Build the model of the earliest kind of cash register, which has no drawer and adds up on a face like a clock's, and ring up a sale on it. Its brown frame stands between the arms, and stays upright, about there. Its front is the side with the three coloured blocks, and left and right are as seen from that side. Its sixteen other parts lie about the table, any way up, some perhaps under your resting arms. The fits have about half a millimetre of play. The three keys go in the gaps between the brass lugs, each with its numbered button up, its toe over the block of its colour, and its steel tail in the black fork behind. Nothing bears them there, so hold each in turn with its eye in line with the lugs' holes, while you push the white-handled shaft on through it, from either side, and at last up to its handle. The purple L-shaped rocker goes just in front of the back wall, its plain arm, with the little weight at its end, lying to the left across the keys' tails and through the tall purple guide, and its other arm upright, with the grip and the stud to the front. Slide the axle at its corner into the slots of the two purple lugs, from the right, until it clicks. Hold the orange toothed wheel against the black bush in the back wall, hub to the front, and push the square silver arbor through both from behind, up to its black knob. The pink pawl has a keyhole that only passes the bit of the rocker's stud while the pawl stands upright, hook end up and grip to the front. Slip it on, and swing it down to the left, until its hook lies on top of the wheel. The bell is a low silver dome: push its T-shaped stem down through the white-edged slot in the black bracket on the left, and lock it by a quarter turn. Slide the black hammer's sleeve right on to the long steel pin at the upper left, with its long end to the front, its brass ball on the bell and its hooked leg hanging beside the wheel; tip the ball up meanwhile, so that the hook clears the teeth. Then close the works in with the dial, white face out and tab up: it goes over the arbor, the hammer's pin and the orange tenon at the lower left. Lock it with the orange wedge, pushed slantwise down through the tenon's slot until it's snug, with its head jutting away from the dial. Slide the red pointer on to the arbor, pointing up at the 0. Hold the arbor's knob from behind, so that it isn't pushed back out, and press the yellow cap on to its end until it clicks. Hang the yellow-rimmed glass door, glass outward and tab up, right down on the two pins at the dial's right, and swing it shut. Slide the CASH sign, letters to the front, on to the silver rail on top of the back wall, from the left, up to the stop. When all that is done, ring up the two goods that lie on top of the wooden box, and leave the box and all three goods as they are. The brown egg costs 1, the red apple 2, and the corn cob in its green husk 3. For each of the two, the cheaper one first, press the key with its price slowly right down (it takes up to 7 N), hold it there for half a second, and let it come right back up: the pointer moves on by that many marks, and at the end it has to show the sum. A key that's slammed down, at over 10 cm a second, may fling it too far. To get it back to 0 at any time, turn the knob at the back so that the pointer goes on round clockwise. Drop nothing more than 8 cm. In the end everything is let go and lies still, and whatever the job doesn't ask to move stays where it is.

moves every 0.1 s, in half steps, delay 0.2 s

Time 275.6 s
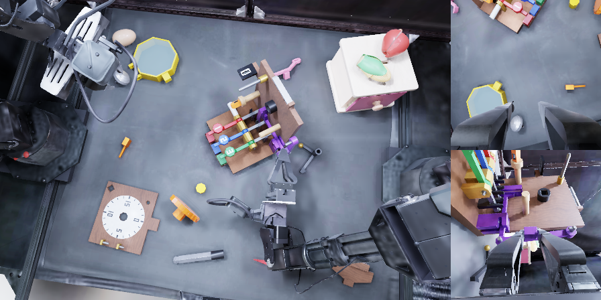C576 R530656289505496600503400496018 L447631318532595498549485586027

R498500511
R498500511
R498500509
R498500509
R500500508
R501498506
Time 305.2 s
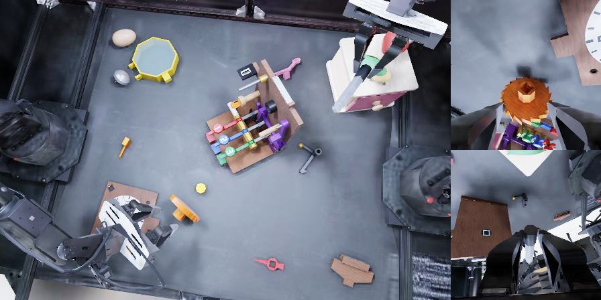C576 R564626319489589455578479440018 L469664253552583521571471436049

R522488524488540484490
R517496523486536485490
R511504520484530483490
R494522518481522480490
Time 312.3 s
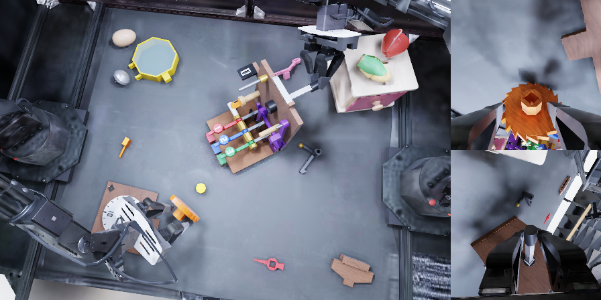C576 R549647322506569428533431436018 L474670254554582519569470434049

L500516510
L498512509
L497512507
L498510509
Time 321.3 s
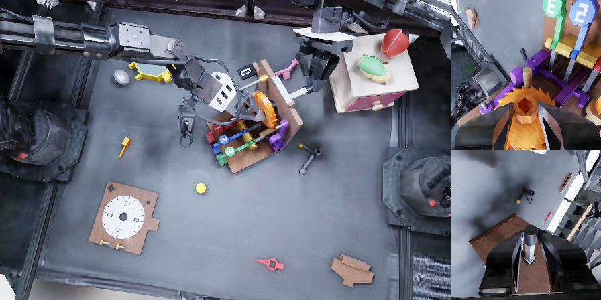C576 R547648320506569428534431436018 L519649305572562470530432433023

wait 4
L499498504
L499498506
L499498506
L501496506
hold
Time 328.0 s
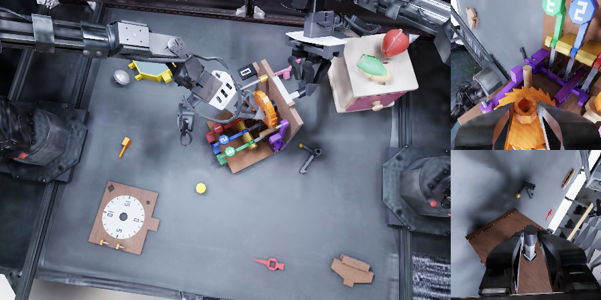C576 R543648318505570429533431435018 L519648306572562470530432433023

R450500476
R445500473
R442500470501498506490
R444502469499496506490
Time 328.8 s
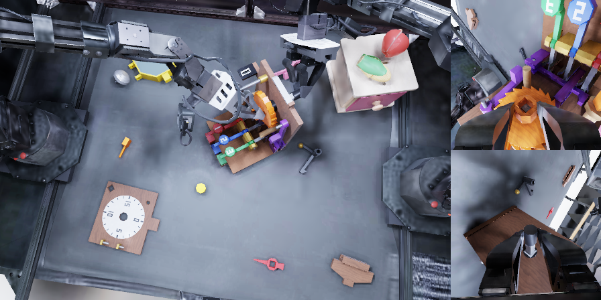C576 R539648317506570429532431435018 L519648306572563470530433432023

R444500469499498506490
R449500470499498506490
R451500472499498506490
R465500479
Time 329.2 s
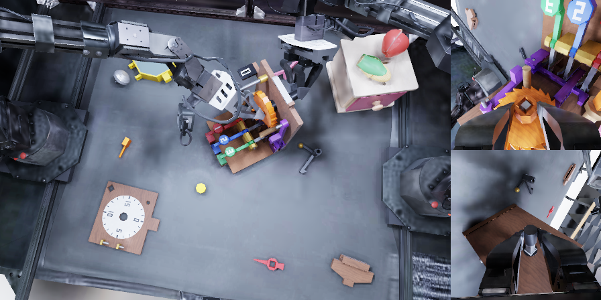C576 R537648316506570429532431434019 L519648306572563470530433432023

R467500481
R470500482
R470500482
R477500489
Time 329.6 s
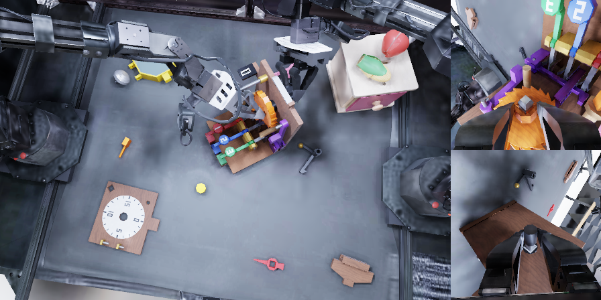C576 R535648314505571429533432434018 L519648306572563470530433432023

R491500496
hold
hold
hold
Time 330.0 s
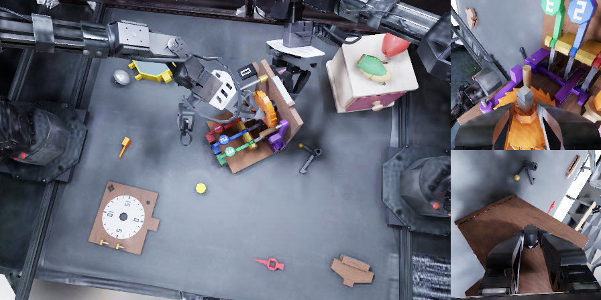C576 R532648313504571429534432435018 L519648306572563470530433432023

hold
R502500500500500500517 L500500498498500500517
R502500500500500500517 L500500498500500500518
R502502502502500500512 L499500496500500500512
R509504514 L500500492
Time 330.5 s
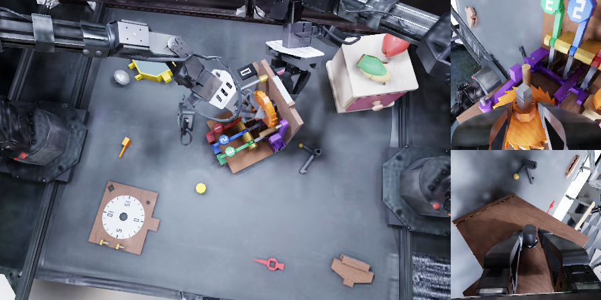C576 R531647311505570429535432435027 L519648307572563470531433433031

R509504514 L500500492
R509502514 L500500492
R509502512 L502500489
R508500509 L500500492
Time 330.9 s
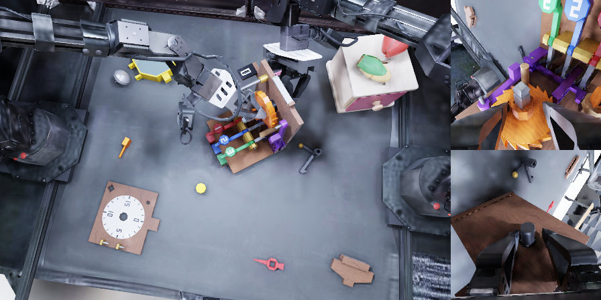C576 R531647311505570429536432436034 L519648307572563470531433433038

R505498505 L500500492
L500500492
L500498492
L500500492
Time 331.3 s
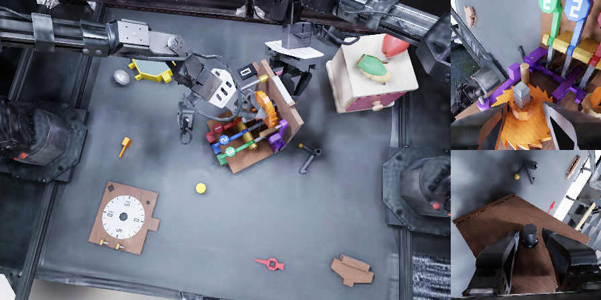C576 R531648312505571430535433435034 L519648307572563470531433433038

L500500492
L500500492
L500500492
L500500492
L500500492
L500500492
L500500492
L500500492
L500500492
L500500492
L500502492
L500500492
R497492507 L497494495
R499486515 L491490496
R500472529502498500500 L480480502
R503468542505498497500 L469472507
R516474544512490491500 L468476503
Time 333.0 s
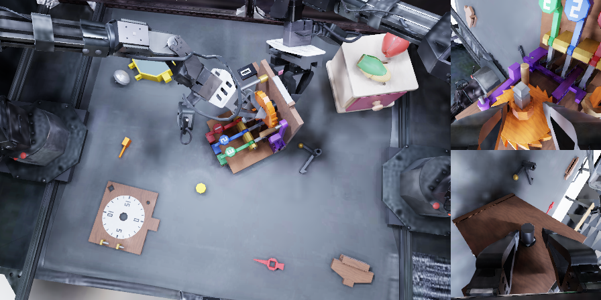C576 R532646313505571430535433435034 L518647308572563471531433433038

R528484543518484488500 L469488490
R525506550520480488500 L478500476499508504500
R519526557521480485500 L484508465499510504500
R507546562519484486489 L487512460499512504500
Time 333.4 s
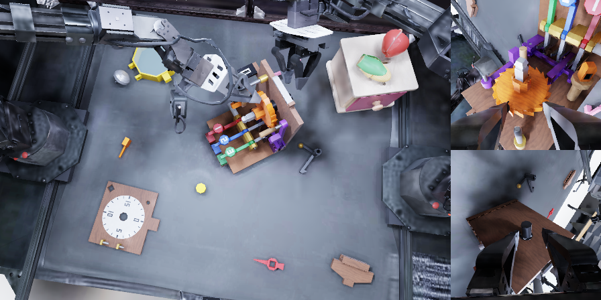C576 R535640320513576436537437432034 L515642314575561474533432434038

R497558562518486488489 L489512457499512504500
R493560555514488489494 L489512459499512504500
R489560554514488491500 L489512459499510504500
R490564555514488491500 L490510463499510504500
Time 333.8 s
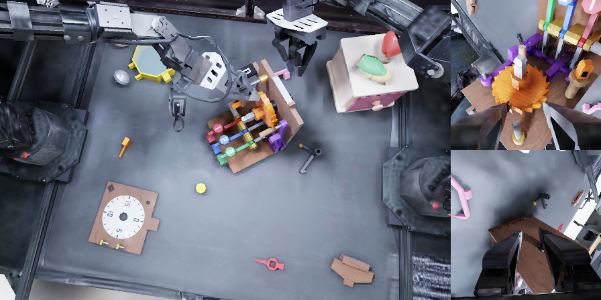C576 R537647330524581446540441429024 L515642314575561474533432434038

R489560552514488491500 L494506473500508502500
R487554546512490491500 L497506486
R488548539510490492500 L499502494
R489540533509492494500
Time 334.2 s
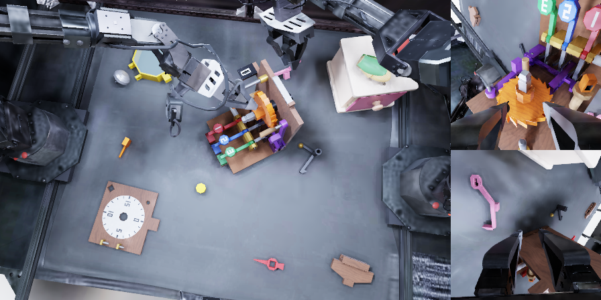C576 R537657340531583454541445428024 L514643310572563471531433433038

R489534525507492494500
R490528521507492496500
R491522514505494497500
R490518512505496497500
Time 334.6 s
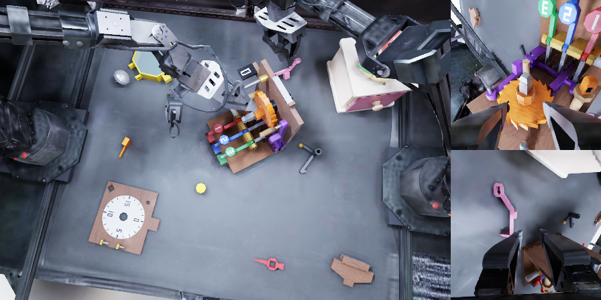C576 R536663346535584459542446427024 L513643309572563470531433433038

R490518508503494497500
R491518508503494497500
R490516508503494497500
R491516508503496497500
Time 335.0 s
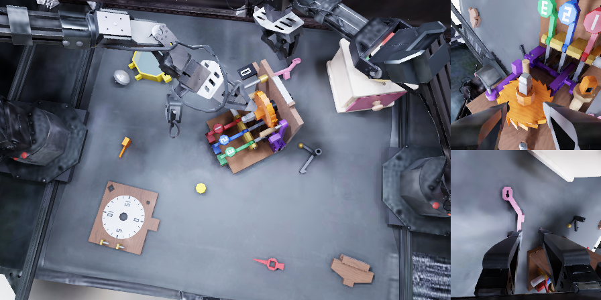C576 R536666348537584461542447426024 L513643309572563471531433433038

R491512506503496497500
R490510502
R492508500
R491504498
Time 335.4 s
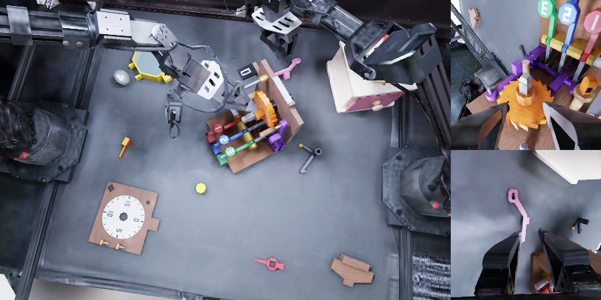C576 R536667350538584462542448426024 L513643309572563470531433433038

R491504498
R491504498
R491504498
R493504495
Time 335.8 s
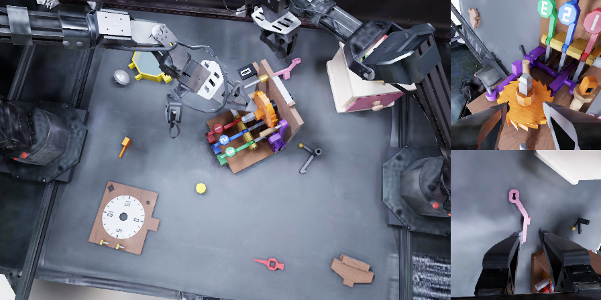C576 R536667350539584463543448426024 L513643309572563470531433433038

R496502499
hold
hold
hold
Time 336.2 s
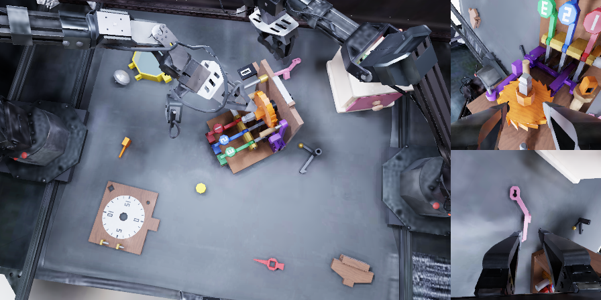C576 R535668350539584464543448426024 L513643309572563470531433433038

hold
R503508497502500498500
R505514493501498494500
R508524488500498490500
R511530485499500488500
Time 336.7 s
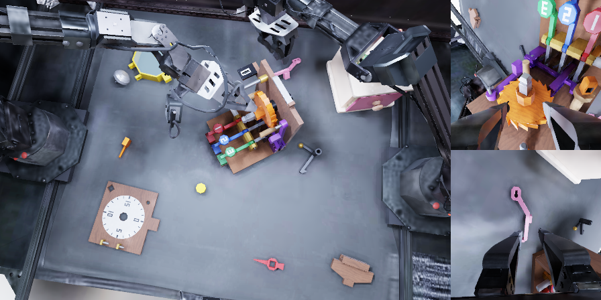C576 R535669350540585464543448426024 L513643309572563470531433433038

R510530488499500488500
R510524488500500492500
R512522487501500494500
R512520489
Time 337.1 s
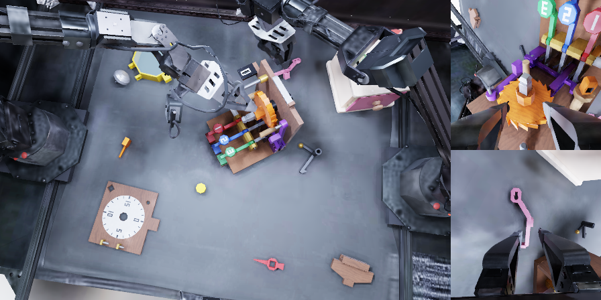C576 R536672349544583465542447426024 L513643309572563470531433433038

R507508492
R507502494
R507498492
R507498492
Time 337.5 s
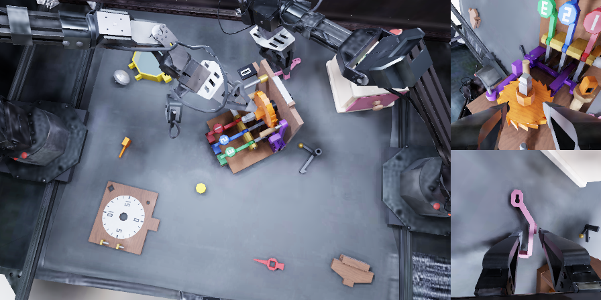C576 R538677347547581465541445427024 L513643309572563470531433433038

R507498492
R503496493
R503496497
R502496498
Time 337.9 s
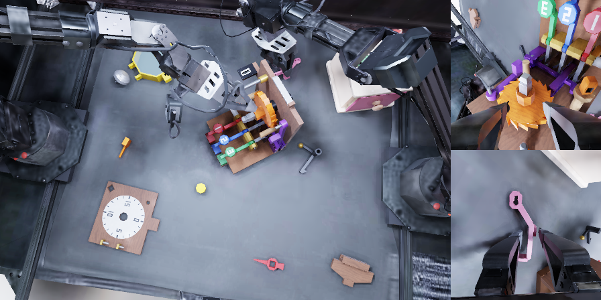C576 R539678346546581465541445427024 L513643309572563470531433433038

R503496495
R503496497
R503496495
R502498498500502498476
R502496500500500500476
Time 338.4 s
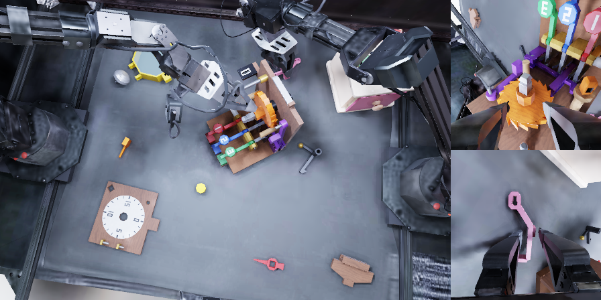C576 R539678346546581465540445427024 L513643309572563470531433433038

R500496500500500500489
R498496500500500500489
R498496500500500500489
hold
R497498503
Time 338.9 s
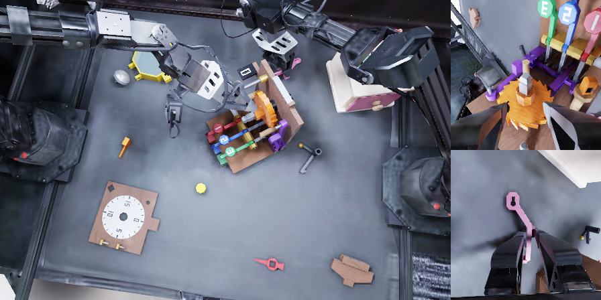C576 R539678346547581465540445427011 L513643309572563470531433433038

hold
hold
hold
hold
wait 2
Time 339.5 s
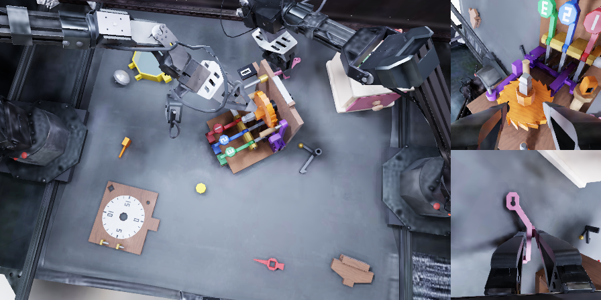C576 R539678346547581465540445427011 L513643309572563470531433433038

R502488500 L485496499502498500500
R502478500 L471496496502496502500
R503454493501500504490 L454480487497492495500
R503432487502500510490 L445470475489490486500
R511426467500502518490 L449466470481490480493
R520434453499502523490 L457468470479490480493
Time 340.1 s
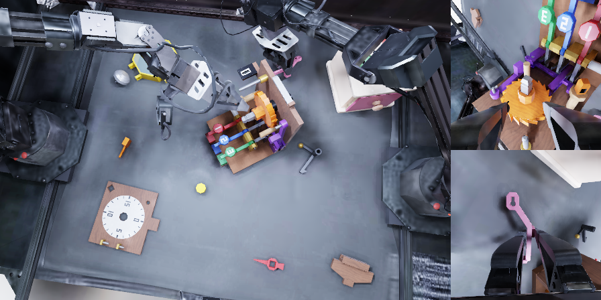C576 R539673345546582465540446426011 L508640308575561472531432434038

R522444450499504525490 L464474475478490482500
R526448449497504525490 L468474474478492482500
R527448447495504526490 L467474472478494482500
R530448449497506525490 L467472472480494482500
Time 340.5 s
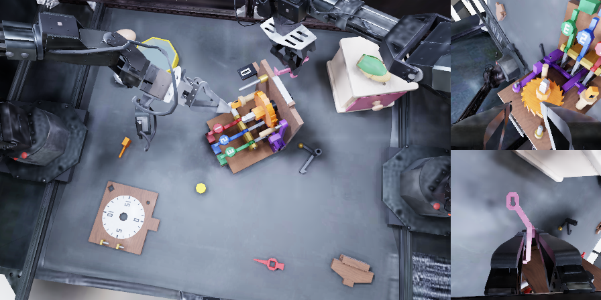C576 R541661337534587465546452426011 L501633303584547471524422443032

R530448449498506527490 L467474470480494482500
R529450447498504527490 L465474471478492482500
R529452447495504526490 L467476472478494482500
R529452447495506526490 L470474466477496480500
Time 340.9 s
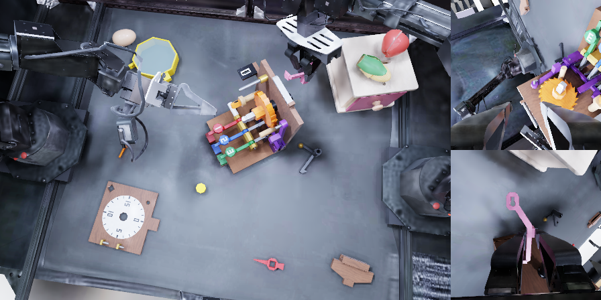C576 R544650328519591464552460425011 L495626299590532471515413452032

R527454447495506526490 L474470456475498481500
R526454449495506526490 L478472454475498481500
R523458444494506528490 L484472456475498481500
R521464438492504530490 L492472461473498479500
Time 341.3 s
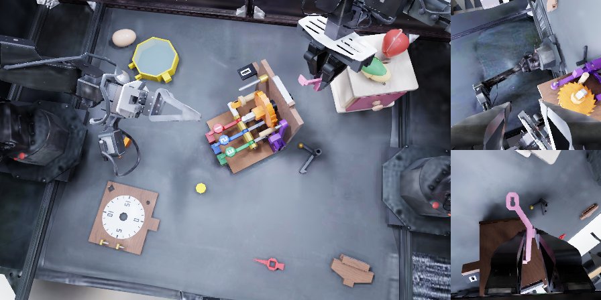C576 R548639319503593464556468424011 L490619293594515470504407463032

R517474447493504526490 L495480468476498485500
R514484442493506526490 L505484474476494485500
R510488432493508532490 L513490477474490485500
R507496447493506524490 L515502484479492490500
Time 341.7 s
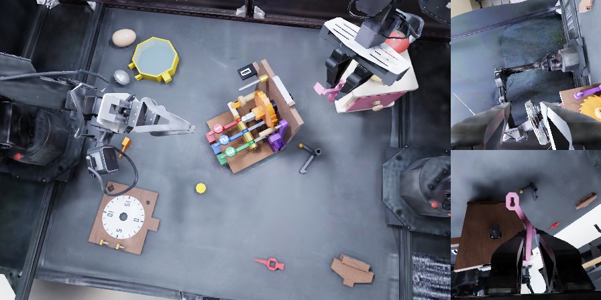C576 R551631308486592463560478423011 L488611286596498471491403476032

R503504448493508526490 L526512488482486492500
R501512436490510531490 L538522494482480492500
R498516425490512537490 L552538487484472493500
R494518424490514539490 L565548486489466494500
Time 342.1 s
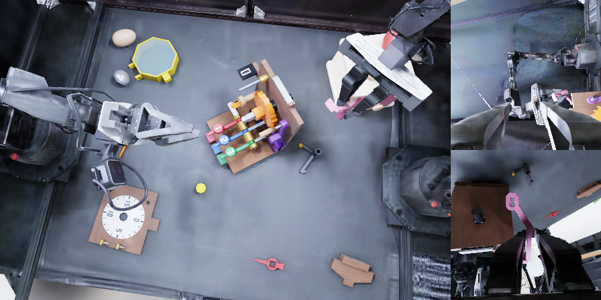C576 R553627297468587463560488421011 L491609284597486480483402486032

R486520435489514533490 L566560486495466497500
R480520447488512529490 L566562484498468498500
R478518456487510525490 L559560487500472498500
R474520467486510521490 L562552484497474497500
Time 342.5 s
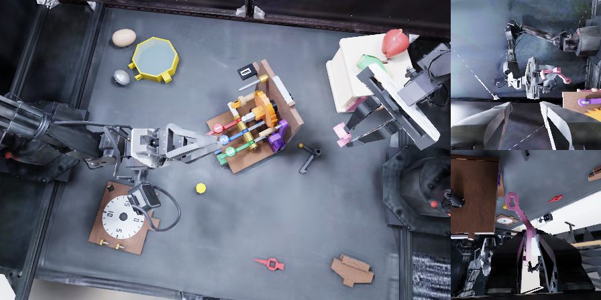C576 R552627285446576464555500417011 L500617282598482499482402488032

R468522476486512519490 L570544481495476495500
R466524483483514518490 L575540478495478495500
R463522490483516516490 L573538476497480495500
R462524496483516514490 L565534480496482493500
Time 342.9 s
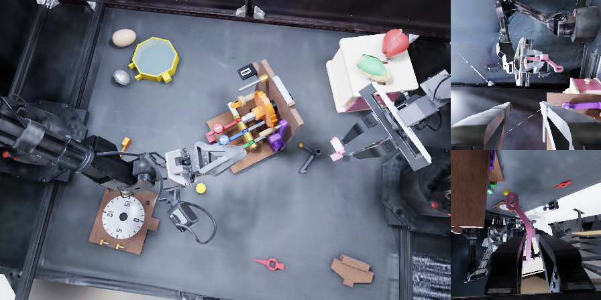C576 R548628279433565465550505413011 L511625281597481517483402488032

R466522501484514510490 L555528482497486495500
R472524502485512507490 L543520482497488495500
R476524501486510503490 L535516484497490495500
R480526502488508503490 L530512485499494496500
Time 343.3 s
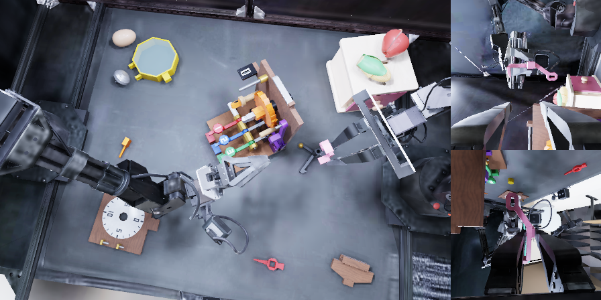C576 R543628278423555468542505409011 L522631279594479528481402488032

R484526501490506500490 L525508484499496496500
R486526503489506498490 L520504489
R488526501489506498490 L518508488502498498500
R488526503491506498490 L515506486502498498500
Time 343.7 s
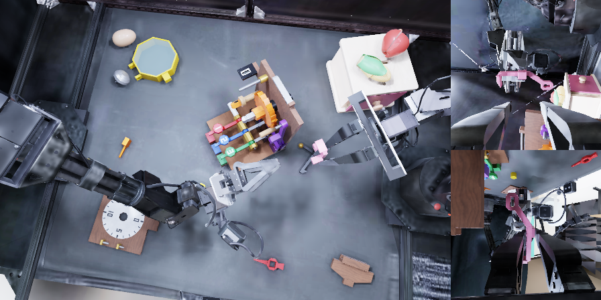C576 R540628278420551469538504408011 L526633278592478534481402489032

R488526503491504498490 L515506486501498496500
R488526503491504498490 L515502486499498496500
R490526502491504496490 L512500487
R494526501490502494490 L508498488
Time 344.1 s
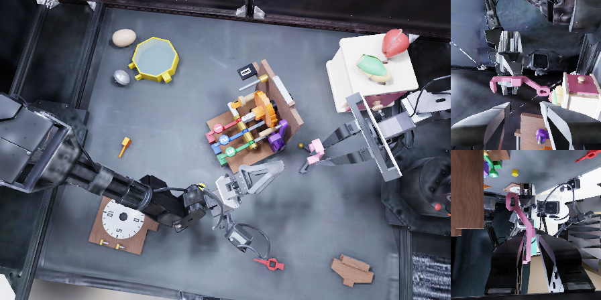C576 R538628278418549470536504407011 L529635277591478536480403489032

R496526501492502493490 L506500490
R497524503493502495490 L504500489
R496524501493502495490 L504498489
R498524502492502493490 L504498491
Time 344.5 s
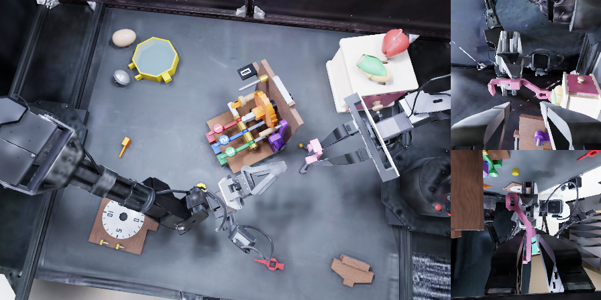C576 R538628278417548471535503406011 L530635277590478537480403490032

R498518502495500495490 L503498493
R500512500
R500508500
hold
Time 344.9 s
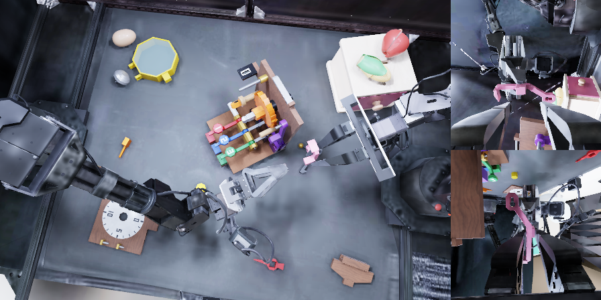C576 R537631278418549470535500406011 L530635276590477536480403489032

hold
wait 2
L507496503
L513496505502500500500
L524494509504502501500
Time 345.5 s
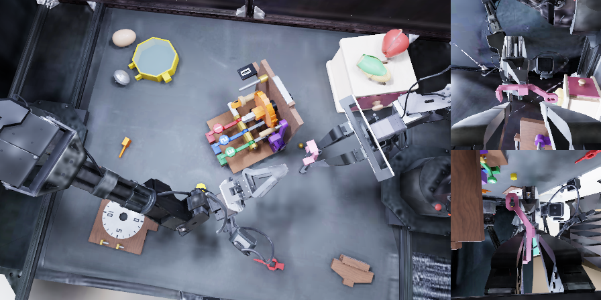C576 R537632278419549469535499406011 L530635276590477536479403489032

L532492516507502503500
L527494521
L525492521
L521494514
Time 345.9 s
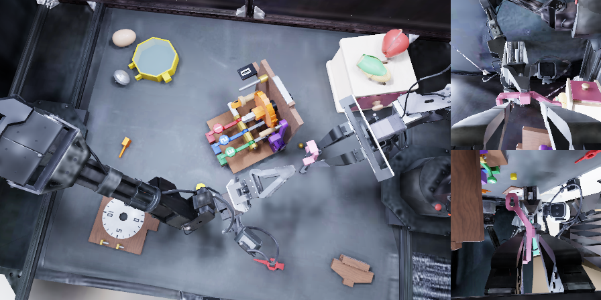C576 R537632278419549469535499406011 L534634276591476534479403486032

L519496514
L515496513
L515496513
L515496513
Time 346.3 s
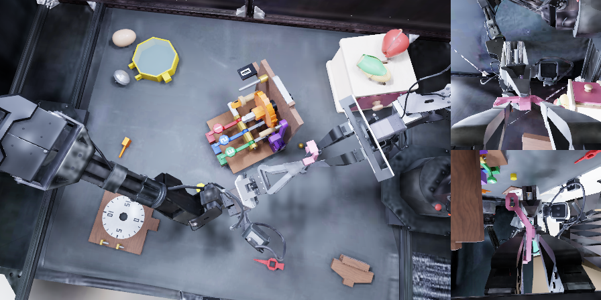C576 R537632278419549469535499406011 L537633277591476533480403486032

L518494517
L514498515
L509498512
L504498509
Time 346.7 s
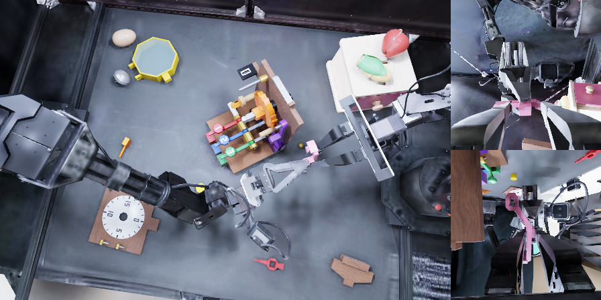C576 R537632278419549469535499406011 L539632278591476533480403486032

L504498507
L502496508
L502500508
L502498508
L501498506
hold
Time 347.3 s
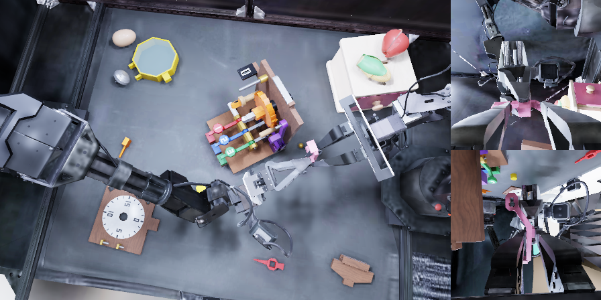C576 R537632278419549469535499406011 L540632279591476534480403486032

hold
hold
L500498502500500500473
L500500500502500500473
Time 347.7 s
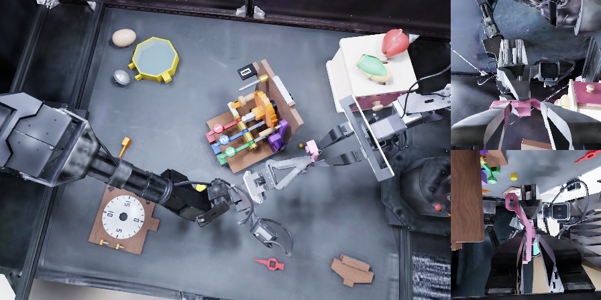C576 R537632278419549469535499406011 L540632279591476534480403486032

L498500502500500500486
R498496500 L499500504500500500491
L498504502500500500492
L498500502500500500492
